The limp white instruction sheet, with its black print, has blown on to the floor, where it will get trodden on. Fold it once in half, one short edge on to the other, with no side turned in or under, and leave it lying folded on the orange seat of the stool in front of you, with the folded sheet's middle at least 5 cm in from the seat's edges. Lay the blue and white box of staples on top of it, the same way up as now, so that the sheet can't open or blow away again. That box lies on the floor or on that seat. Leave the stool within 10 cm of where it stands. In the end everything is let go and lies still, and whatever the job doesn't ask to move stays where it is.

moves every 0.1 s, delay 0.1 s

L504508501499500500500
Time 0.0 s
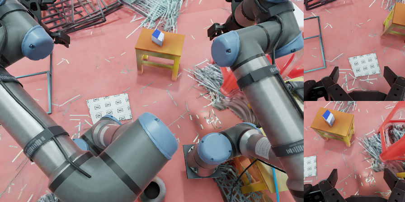C559 R568628400496588547600501507087 L407632391500589546600498503088

L508517502497499500500
R495504507499498499500 L516532504495498500492
R490508515498496499500 L520542506493497499492
R481515529495492498500 L527556508491497499486
R476518538494490497500 L530563508490497499493
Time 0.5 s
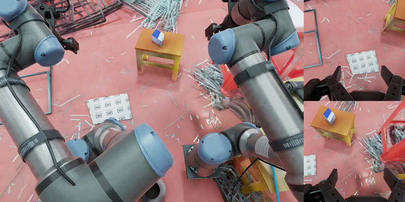C559 R565631405495589545599500511087 L414646393500592539600498507079

R468524550492487496500 L534569509489496499486
R464527556491486496500 L534570509489496499492
R461531561490484495500 L534570510489496499486
R461531562490484495500 L534570509489496499493
R460531563491484495500 L534570509489496499486
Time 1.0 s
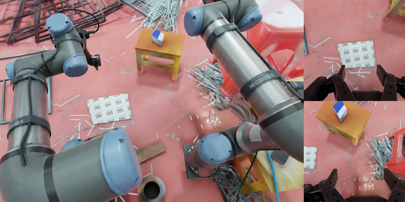C559 R550644430493595530594496534087 L430678397500598522599498513058

R459531563490484495500 L534571509489496500492
R460533562490484495500 L532571509489496500485
R460532562490483495500 L531572508489496499492
R461534561490483495500 L529573507490496499487
R461534561489483495500 L527573507491497499494
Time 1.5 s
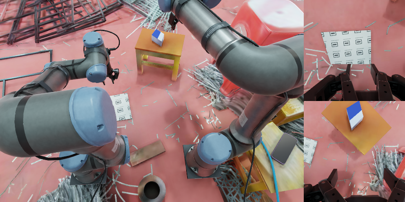C559 R532658459495599512581497558087 L445711401500600505598499520042

R462538559489484495500 L524574507494498500495
R462540559490484495500 L523575507
R464544554494490497500 L520572505
R467544551498496499500 L517567504
R474539540 L512554503
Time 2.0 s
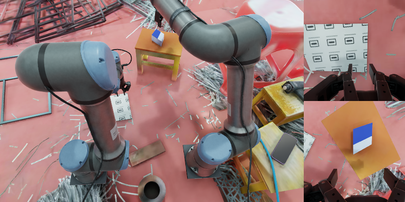C559 R515677485500600500569500573087 L455744404500600500598500522036

R479533533 L509544502
R487523520 L505527501
R491516513 L503517501
R496507505 L502506501
R498503503 L501503501
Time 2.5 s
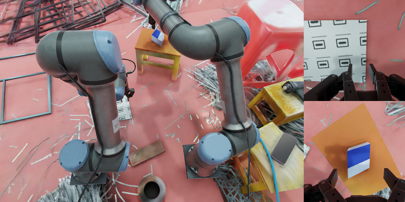C559 R509687494500600500569500573087 L457757404500600500598500522036

hold
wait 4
R500511499 L503510502
R501520498 L505519503
R503532496 L509532505
R503535496500499500500 L511536505
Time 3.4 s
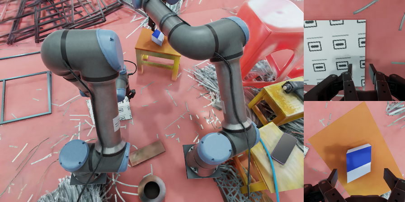C559 R509693494500600500569500573087 L459763405500600500598500521036

R502536497 L509533504
R501533498 L506525502
R501527499 L502518501
R501522499 L501516501
R501512500500500500460 L500509500500500500464
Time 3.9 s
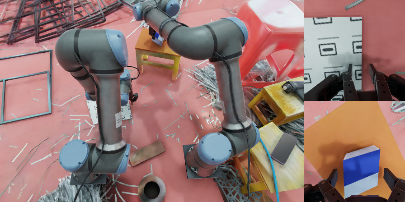C559 R510706493499600500568500573087 L462775407500600500598500521036

R501506499500500500460 L500504500500500500464
R501501499499500499460 L500500500500500500466
R501501499499500499460 L500500500500500500483
R500500500500500500460 L500500500500500500492
R500501500500500500460 L500500500500500500492
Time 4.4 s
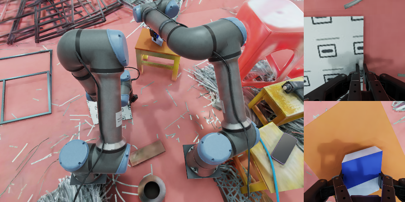C559 R510708493500600500568500573057 L462776407500600500598500521009

R500501499500500500460 L500500500500500500492
R501501499499500500460
hold
hold
hold
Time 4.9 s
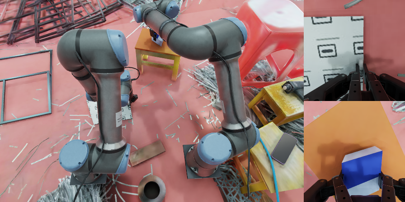C559 R510708493499600500568500573057 L462776407500600500598500521009

hold
R501489499 L497488499
R503478499 L495476499
R519466496 L492462499
R534460493 L491457499
R555469487 L487445497500498500492
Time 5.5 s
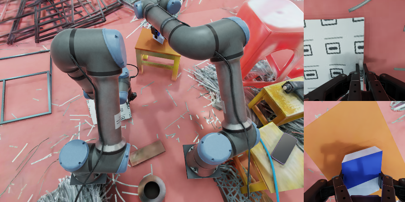C559 R516699492500600499568501573057 L460765406500600500598500521009

R565480484 L483435497500497500492
R572486483 L480427496501496500492
R572485484 L479425496501497500492
R571486484 L481424497501496500492
R572487483 L483423500500496500492
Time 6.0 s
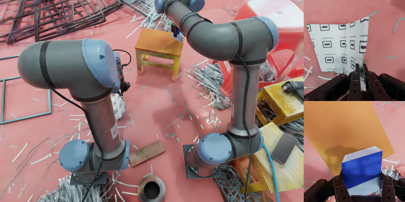C559 R547693484500600499568501573057 L451733404500600500596500526009

R571486483 L496424509501492499492
R572486483 L508425517502488498492
R565487485 L528435530505480496492
R558489486 L540444536506475494492
R541491490 L550455542507473494492
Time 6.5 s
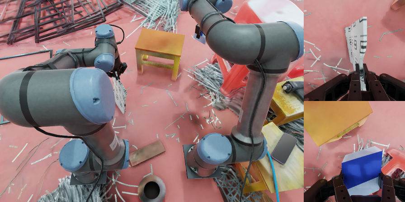C559 R578688476499600499568501573057 L457702413503600505587495548009

R531493492 L552460543506473494492
R514495496 L555463544506474494492
R507496498 L555463544506474494492
R500497500 L555463544506475494492
R500497500 L554464544506475494492
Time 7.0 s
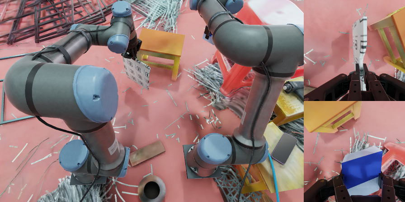C559 R585687474499600499568501573057 L482684434508598517559482579009

R500497500 L552465546506474494492
R500497500 L551465547506474495492
R500498500 L545471552507478495492
L539477555508482495492
L530487560511491495492
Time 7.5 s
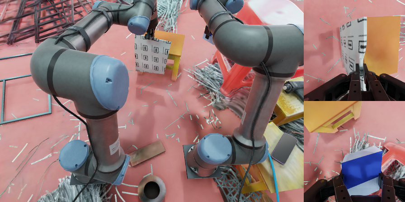C559 R585687474499600499568501573057 L503669456507595531525468592009

L524492562513496496492
L518497563514500497492
L516498564513500497492
L515502564513500497492
L514505563513500497492
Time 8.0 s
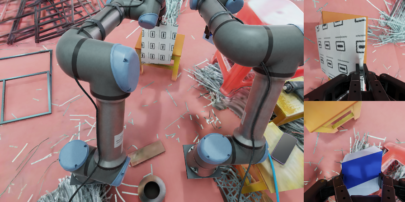C559 R585686474499600499568501573057 L513667485512586550519449584009

L513510560508500498492
L511512556
L511516554
L511519553
L511520551
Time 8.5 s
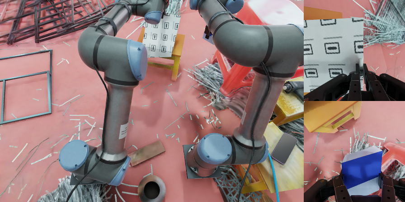C559 R585686474499600499568501573057 L519673512513582556519443580009

L511519549
L509515536
L506510525
L502506510
L501503505
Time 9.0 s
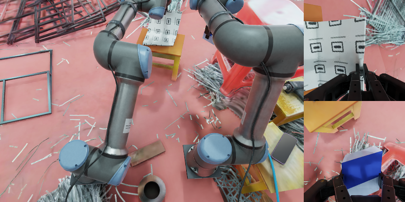C559 R585686474499600499568501573057 L523678527513582556519443580009

hold
hold
hold
hold
L498498490
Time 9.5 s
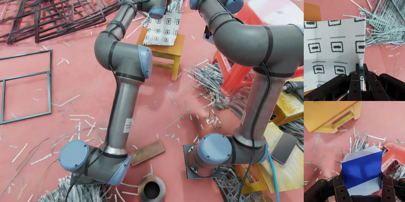C559 R585686474499600499568501573057 L523679527513582556519443580009

L495496479499500500492
L491492462498500501492
L490488453498500501492
L488493446497500501492
L488497445497500501492
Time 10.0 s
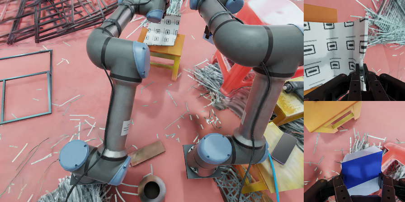C559 R585686474499600499568501573057 L519678511512584553519446582009

L488505446497500501492
L489509446497500501492
L489518451497500501492
L490522456497500501492
L492530464497500501492
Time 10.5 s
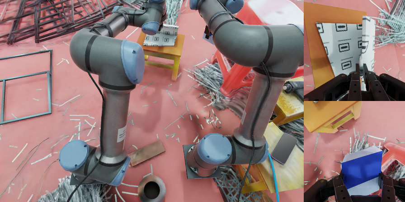C559 R585686474499600499568501573057 L513684487511587548520451585009

L493535467496500501492
L495534476497499501492
L496529482498499500492
L498525489
L498527491498500500492
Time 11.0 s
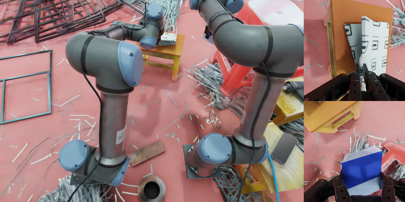C559 R585686474499600499568501573057 L511699477510589544520455587009

L499524494
L499524494
L499516496
L499508497
L500503498
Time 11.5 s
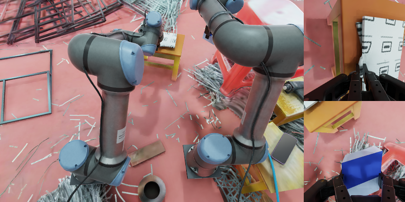C559 R585686474499600499568501573057 L511706475510590543520456587009

L500503498
L500502499
L500502499
L500502499
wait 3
L500501499500500501518
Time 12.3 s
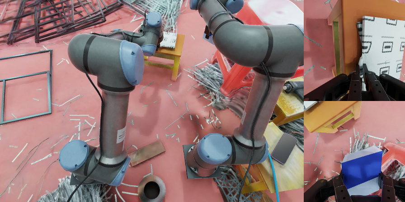C559 R585686474499600499568501573057 L510707475510590543520456587009

L499501499500500501518
L499501499500500501518
L499498501500500500506
R489500503500498500490 L499487498
R478501505500496500490 L498477495
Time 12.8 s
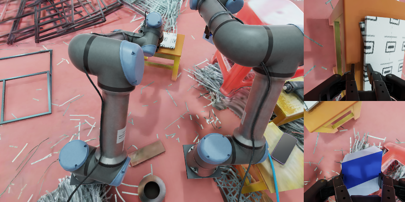C559 R585686474499600500568501573057 L510707474510590542520457588026

R457502510500492500490 L493460488501500500514
R446505513500489499490 L487451484501500500514
R431506517500487499490 L470448477501500500524
R427507518499486500490 L457452475500500500512
R423507518499486500490 L445459472500500499522
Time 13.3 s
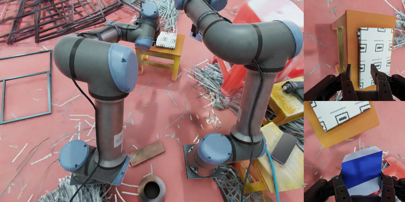C559 R559687481500600500555500584057 L500688466509590542520457588052

R424506518499486500490 L443463473500500499511
R424509517500486500490 L441467472501500500521
R425511518500485500490 L441467472501501500511
R433517515499490500490 L445469474500501500519
R442519514499495500490 L450471477500500499509
